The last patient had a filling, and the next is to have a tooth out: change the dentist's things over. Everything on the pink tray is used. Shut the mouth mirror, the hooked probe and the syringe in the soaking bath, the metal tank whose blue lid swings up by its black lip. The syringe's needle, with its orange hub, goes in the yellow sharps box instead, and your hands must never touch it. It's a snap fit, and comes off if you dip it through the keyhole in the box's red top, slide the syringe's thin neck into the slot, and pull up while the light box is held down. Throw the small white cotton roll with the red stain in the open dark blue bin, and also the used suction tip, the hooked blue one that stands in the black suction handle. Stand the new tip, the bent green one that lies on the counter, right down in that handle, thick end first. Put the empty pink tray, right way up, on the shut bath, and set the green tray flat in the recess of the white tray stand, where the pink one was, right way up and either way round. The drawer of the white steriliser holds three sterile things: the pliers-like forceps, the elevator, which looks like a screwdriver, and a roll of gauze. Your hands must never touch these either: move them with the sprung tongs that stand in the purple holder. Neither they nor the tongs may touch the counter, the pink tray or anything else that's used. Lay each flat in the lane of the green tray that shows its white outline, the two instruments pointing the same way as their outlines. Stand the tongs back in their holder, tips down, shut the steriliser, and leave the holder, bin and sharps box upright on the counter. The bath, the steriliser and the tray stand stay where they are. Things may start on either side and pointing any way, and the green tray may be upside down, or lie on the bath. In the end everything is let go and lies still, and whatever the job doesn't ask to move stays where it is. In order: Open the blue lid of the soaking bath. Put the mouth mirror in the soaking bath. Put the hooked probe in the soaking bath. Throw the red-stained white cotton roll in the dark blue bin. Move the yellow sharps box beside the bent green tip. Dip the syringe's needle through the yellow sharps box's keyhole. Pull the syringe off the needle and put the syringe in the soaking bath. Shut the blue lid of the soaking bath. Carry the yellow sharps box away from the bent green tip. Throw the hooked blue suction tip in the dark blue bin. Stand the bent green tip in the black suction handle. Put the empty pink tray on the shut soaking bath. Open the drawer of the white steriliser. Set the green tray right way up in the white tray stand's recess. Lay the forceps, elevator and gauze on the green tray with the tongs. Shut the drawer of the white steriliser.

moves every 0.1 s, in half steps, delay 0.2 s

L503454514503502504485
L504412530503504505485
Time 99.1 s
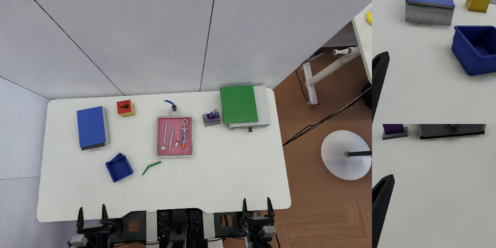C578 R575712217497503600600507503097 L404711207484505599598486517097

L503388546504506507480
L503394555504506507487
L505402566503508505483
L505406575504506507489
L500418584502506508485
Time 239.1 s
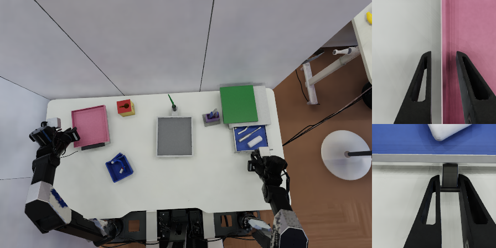C578 R582732261494580559600500509018 L367721292487576564598500520024

R504500440
R504500450
R502500461
R502500471
R501500484498502500527
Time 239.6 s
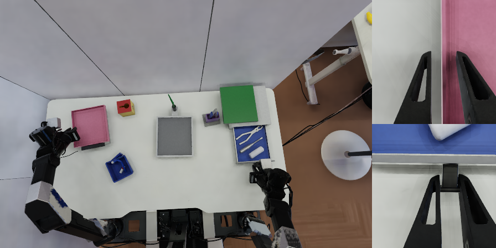C578 R583732249495582557600500509018 L367721292487576564598500520024

R500502488498502500527
R500500492498500500522
R500496498502500500505
hold
R500496500
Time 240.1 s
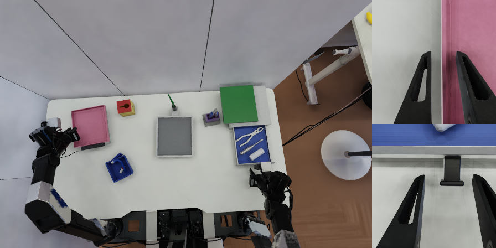C578 R583733246495583555600501508044 L367721292487576564598500520024

R500496502
R501462506
R500428510
R502416551510500500520
R500424584515500501520
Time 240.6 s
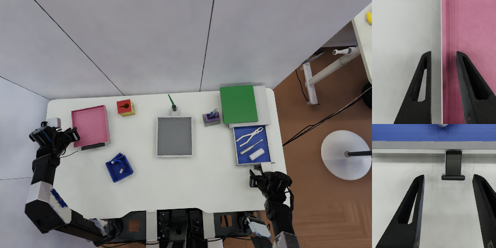C578 R583728246495584554600501508044 L367721292487576564598500520024

R497448586513500502531
R495468578506498501521
R497476568504498499512
R498486549
R496490540500498502506
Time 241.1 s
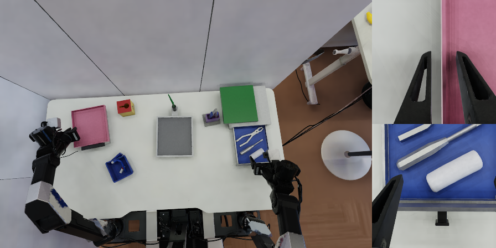C578 R583713264495577564600500507083 L367721292487576564598500520024

R497492535500498502506
R499490535
R498494529500500500500
R497496525
R496498519500498502500
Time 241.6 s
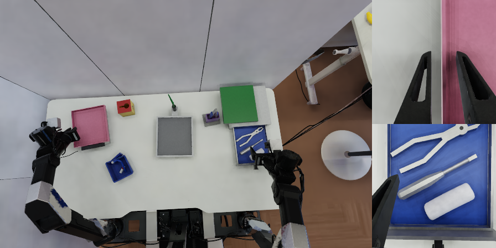C578 R583709272495575566600500507089 L367721292487576564598500520024

R497498517
R499498516
R499498516500500500500
R497500517
R496502511
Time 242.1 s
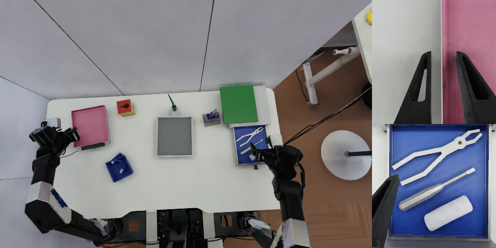C578 R583707276494574567600501508089 L367721292487576564598500520024

R497504507
R498506502
R498504502
R498504502
R498504500
R500504500
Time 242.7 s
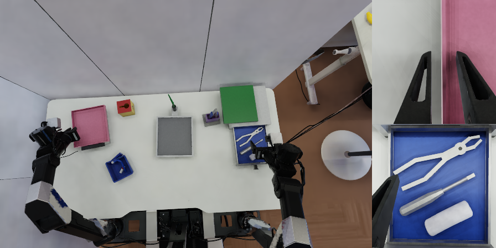C578 R583707277494574567600501508089 L367721292487576564598500520024

hold
hold
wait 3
R485504505505496485492
R472508512508492470492
R452514514509488464487
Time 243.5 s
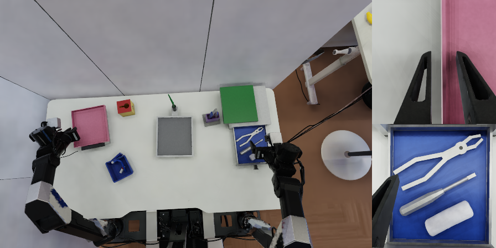C578 R583708278500574568600493507084 L367721292487576564598500520024

R445514513509486464491
R441516512507484464492
R444516513507486464500
R444516513507486462489
R444520513505486462491
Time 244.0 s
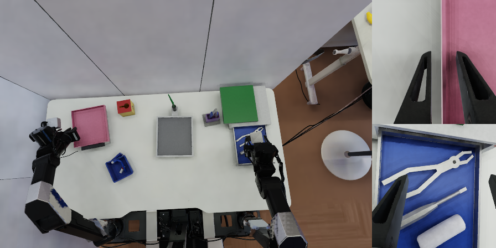C578 R575709281518566573592463511071 L367721292487576564598500520024

R444522513505486464488
R444524515505486464492
R445524513503486463493
R445526513503486463500
R447526512505488462494
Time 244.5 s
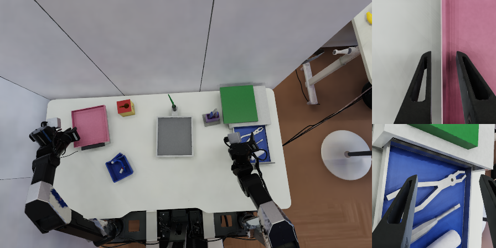C578 R566712285532553579574434514054 L367721292487576564598500520024

R447526512505488462495
R447528512505488462495
R450528514505488462500
R452530514503488463500
R452530514503490463500
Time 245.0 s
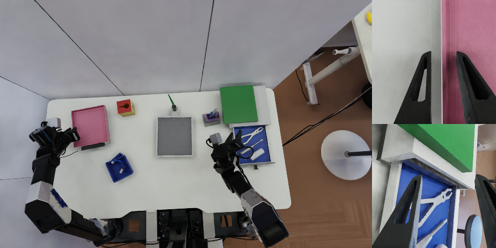C578 R556714289541534585547413513047 L367721292487576564598500520024

R455528511506492466500
R461528508504492471500
R469528506501492475500
R480522504499496486500
R484518503500498490500
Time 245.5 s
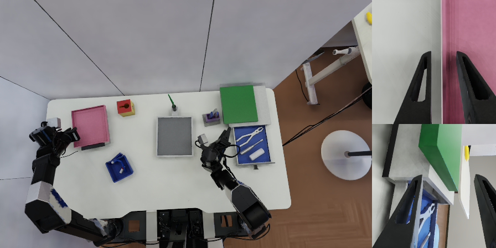C578 R547717292543518589520403510047 L367721292487576564598500520024

R486510503502496487500
R482510504502496487500
R484512503502496487500
R483512505501496485500
R488512502502498489500
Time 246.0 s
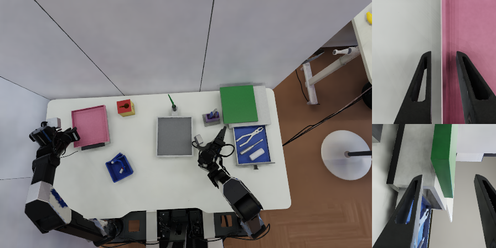C578 R544719293542512590509401509047 L367721292487576564598500520024

R494512501
R498508498
hold
hold
hold
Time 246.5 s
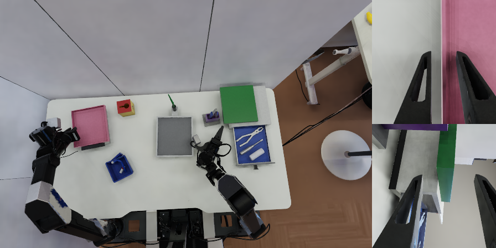C578 R542720293542510590505400508047 L367721292487576564598500520024

R510502520502500498494
R521504543505500497494
R531508553506502499495
R537512552504506497500
R531510543504504497500
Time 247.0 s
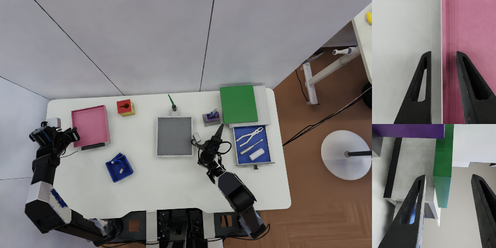C578 R544720298541507591504400506041 L367721292487576564598500520024

R526508538
R519506523502502500460
R512502510500502500460
R505502503500502500474
R503500504500500500482
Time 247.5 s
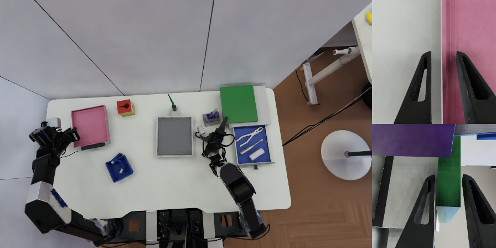C578 R548721305543504590502400503019 L367721292487576564598500520024

R503502504500500500482
R504502501500500500482
R504484501502500500490
R502466500504502497490
R504452487505502497490
R503442475508500498490
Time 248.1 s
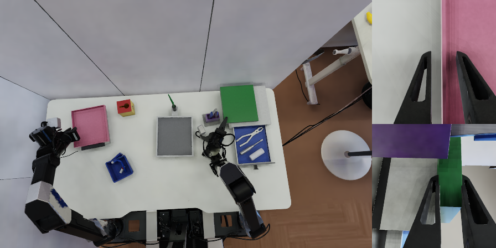C578 R549719305543504590500400504018 L367721292487576564598500520024

R500450480509500502490
R496460489509498504490
R495476495507498503490
R497482496
R496484499
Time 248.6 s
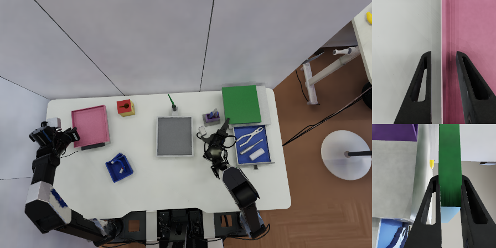C578 R549715303543502590499400502018 L367721292487576564598500520024

R496484499
R496486499
R498490498
R500494500
hold
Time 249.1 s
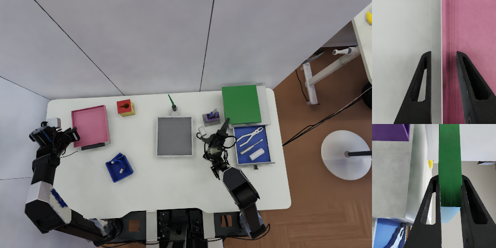C578 R549713302543501590500400501018 L367721292487576564598500520024

hold
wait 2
R500476482501498514490
R501454463502496530490
R501444463505494524490
R500432459507494525490
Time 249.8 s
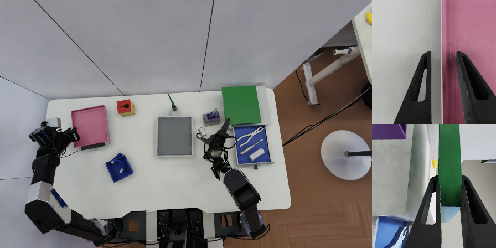C578 R549712300542506590509400502018 L367721292487576564598500520024

R501436453506494529490
R500442457505494524490
R498436451509494525490
R497438445508494529490
R496444450507494525490
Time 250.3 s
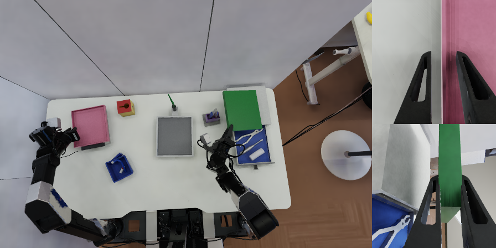C578 R549700291537510592530405498018 L367721292487576564598500520024

R498440447507494525490
R497438445508494529490
R496440450507494527490
R496436448510494529490
R497438442508494531490
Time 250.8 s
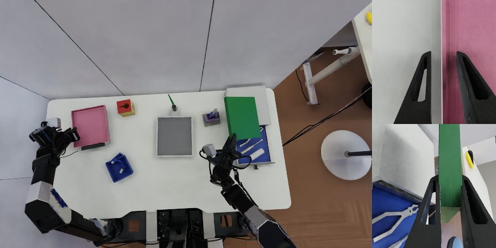C578 R549689279531515594550414497018 L367721292487576564598500520024

R496444448507494525490
R497440445510494529490
R497440444509492537490
R498456458507494525490
R495460466507492525490
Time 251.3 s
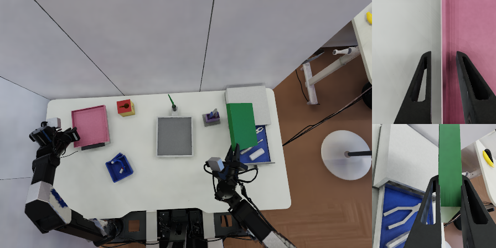C578 R548679268523517596571429496018 L367721292487576564598500520024

R492470469506492531490
R491474473507490537490
R489480478508490539490
R491488484505490538490
R491492487505490536490
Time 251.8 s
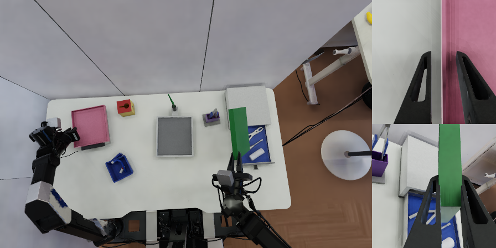C578 R546671261511516598590456497018 L367721292487576564598500520024

R492492489505492538490
R492490491506492540490
R492490491505492538490
R494492491505492538490
R492494491503492538490
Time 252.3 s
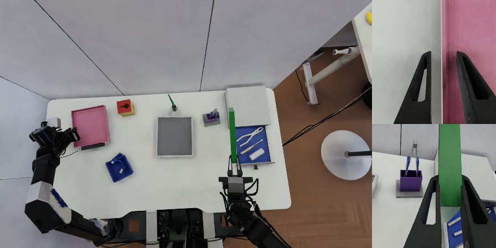C578 R543669259499514599599485503018 L367721292487576564598500520024

R491496494503492536490
R489500496501492536490 L508476498
R487504496499492537490 L518450496
R485508499497494537490 L540440494506504501500
R482512500497494535490 L560442492513508504500
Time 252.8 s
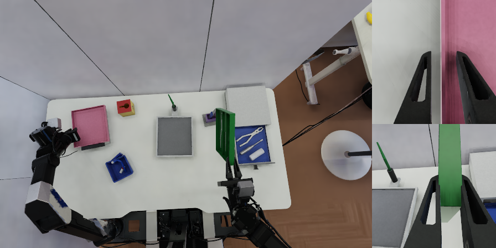C578 R540669257487510599598518511018 L368720290488578561598499521024

R488510500498496521490 L547468491509508502500
R484514503496494519490 L548482486506508501506
R478518504493492528490 L558478484508508500505
R485516505494496520490 L552484486504508499500
R485520505494496520490 L555474487508508500500
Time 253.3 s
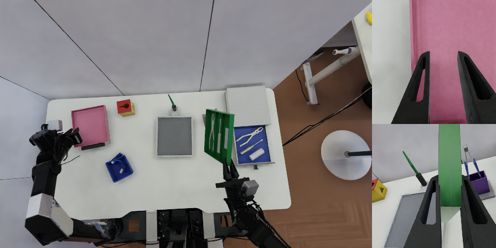C578 R536670257480507598588544515018 L379711288490573568599499516028

R477524507491494528490 L560474484508508500500
R481522506494494520490 L554484485506508501500
R479526508491494518490 L555476487508508500505
R475528509489492527490 L562474484508508500505
R482524510492494520490 L552480486506508501500
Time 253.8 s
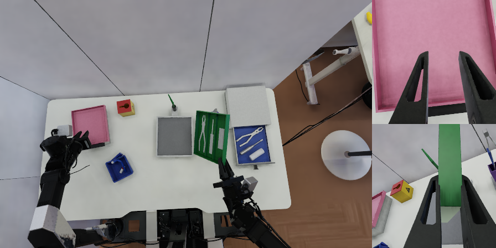C578 R532673257473508596577561516018 L391706285494568573599498510030

R482526510491496518490 L552474486508508500500
R476530511489494527490 L560474482508508500500
R479526508490494520490 L554482485506508501500
R480530510489494518490 L554476485508508500500
R476532511487494527490 L562474484508508500500
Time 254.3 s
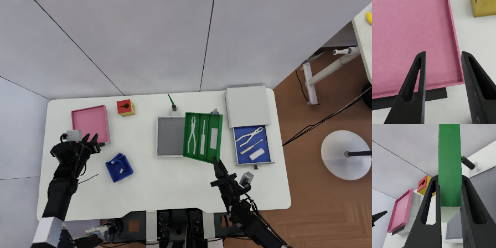C578 R527677258466508594561578516018 L404700281498564577600498504033

R482526510491496518490 L552482486506508501500
R480530510491496518490 L554476485508508500500
R476532511487492527490 L562476482508508500500
R480528510489494518490 L554480485506510499500
R482532512489496518490 L554476485508508498500
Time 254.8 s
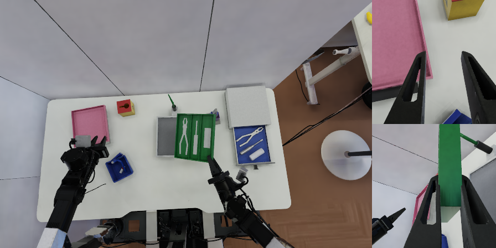C578 R522681259458506591540591513018 L416696277502560580600499499033

R476532511489494527490 L562474484508508500500
R481530508491494518490 L556480485506510501500
R482534510489494516490 L550478486508508500500
R482530510488494521490 L548478486508506500500
R482528510492496520490 L554478483508508498500
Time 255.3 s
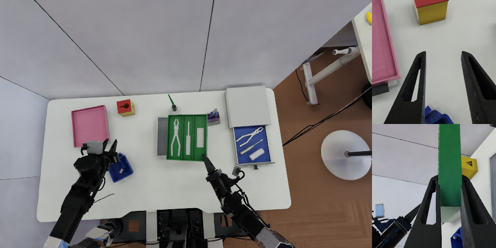C578 R517686260453504588522597507018 L427691274506555583600499494033

R487524509494498509490 L535486489504506499500
R487524507493498507490 L527488493504506499500
R489520504494496509490 L525488493
R489518504494496509490 L527488493504504499500
R491520504493498507490 L525486493504504499500
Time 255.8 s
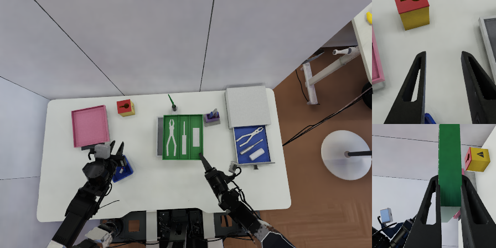C578 R515688262450501586509600504018 L435688272510553584599499489033

R491516504495498507490 L519488494
R491514504497498505490 L517488495504502499500
R491514504495498505490 L517488495
R493514504495498505490 L517490495504502499500
R492512502497498505490 L516490497
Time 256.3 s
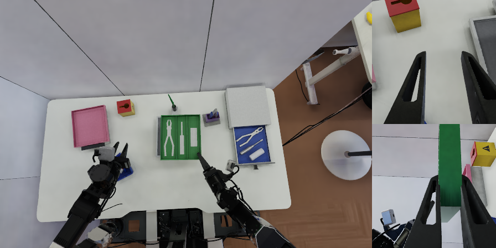C578 R513691262448500586502600501018 L440686270511551585599499487033

R494510501 L510492498
R496510501 L506494499
R498508500 L504496499
R498506500 L504496499
R498504500 L504496499
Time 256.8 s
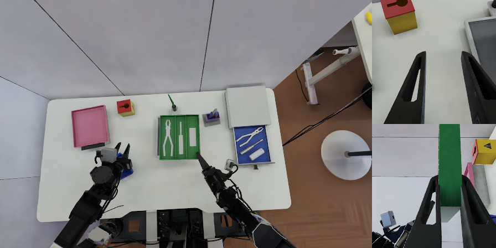C578 R512691262448500585500600500018 L441686270512550586599499487033

hold
hold
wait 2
L526490507500498500500
L554480514498494498500
L562478516497496496500
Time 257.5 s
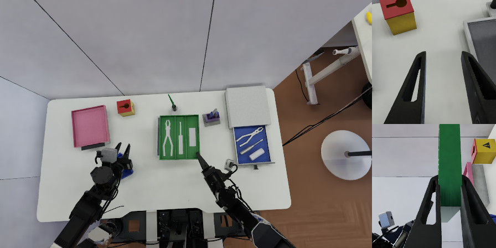C578 R512692262448500585500600500018 L444683270510549586599499489033

L567488519495494497500
L569486519497492496500
L565486518500496498500
L562494516498496498500
L558496515498494498500
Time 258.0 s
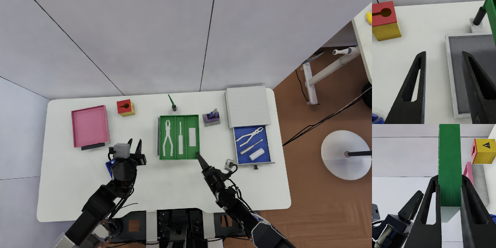C578 R512692262448500585500600500018 L457679274507550586600495495033

L558498515498496498500
L537504511
L530504508498498500500
L526506507498496498500
L530502506
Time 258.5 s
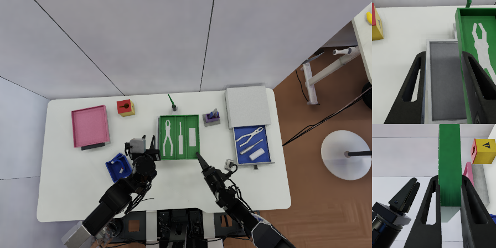C578 R512692262448500585500600500018 L467678277503552586600494500033

L524504507498498500500
L520506506
L518506507500498500500
L517504505
L517504505498498500500
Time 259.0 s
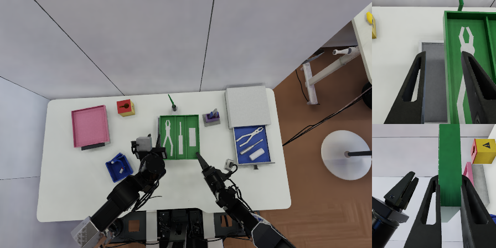C578 R512692262448500585500600500018 L472678278502551586600492502033

L515506503
L509506504
L502504502
hold
hold
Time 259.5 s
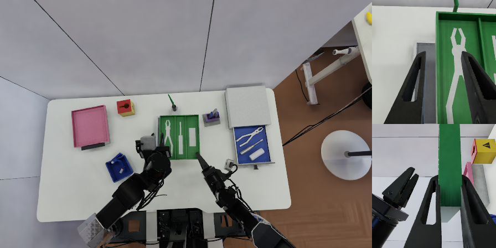C578 R512692262448500585500600500018 L475678279501552585600492503033

L500504500
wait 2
L498524502493500505490
L497538505487500509490
L497542507488498511493
L499534506493498505500
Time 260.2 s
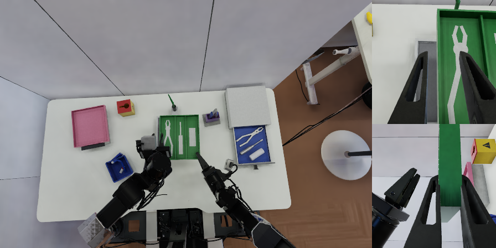C578 R512692262448500585500600500018 L475681278500555583600495503024

L499524504
L496522503496500503500
L496516501
L496514503
L496516503
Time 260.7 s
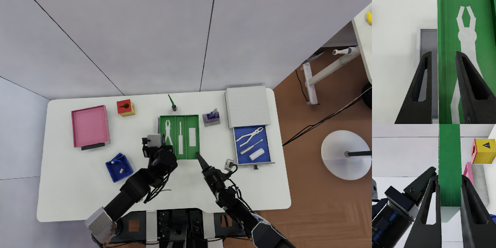C578 R512692262448500585500600500018 L475688279497559581600499504023

L496516501
L496514501
L496508501500500500478
L496502501500500500478
L496498501500500500490
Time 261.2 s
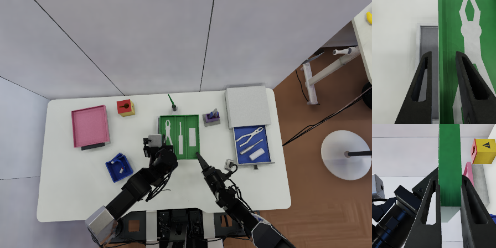C578 R512692262448500585500600500018 L475692279497559581600500504011

hold
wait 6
R500500500500498500528
R500500500500498500528
R502502502500502500523
R504504501498502498505
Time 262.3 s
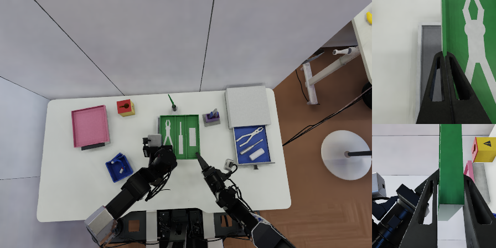C578 R512691262447500585499600500042 L475692279497559580600500503003

R502504502
hold
hold
R517500474
R533498451502502500500
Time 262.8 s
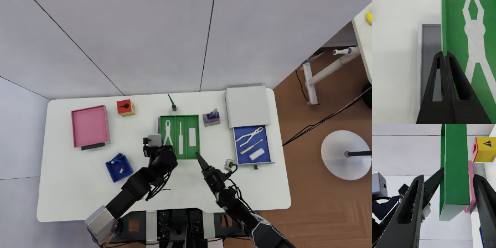C578 R512691262447500585500600500045 L475692279497560580600501503003

R528494456
R522492459502498500500
R528498458501498496500
R527500480505498483500 L491522506
R522494508507498472500 L484548513
